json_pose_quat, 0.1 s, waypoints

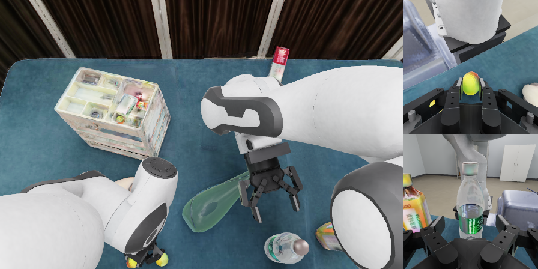R 267 -175 149, -92 -30 -26, -32 95 1, 85. L 159 169 40, -51 26 -82, 47 88 -1, 25. Camera 176 -3 860, 37 2 -93, 4 -100 0
{"right": {"position": [0.267, -0.175, 0.149], "rotation": [0.601, 0.129, -0.783, 0.096], "gripper": 0.085}, "left": {"position": [0.159, 0.169, 0.040], "rotation": [0.292, -0.231, -0.926, -0.067], "gripper": 0.025}}

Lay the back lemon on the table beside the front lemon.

{"right": {"position": [0.266, -0.175, 0.149], "rotation": [0.602, 0.128, -0.782, 0.097]}, "left": {"position": [0.160, 0.166, 0.031], "rotation": [0.285, -0.232, -0.927, -0.072], "gripper": 0.000}}
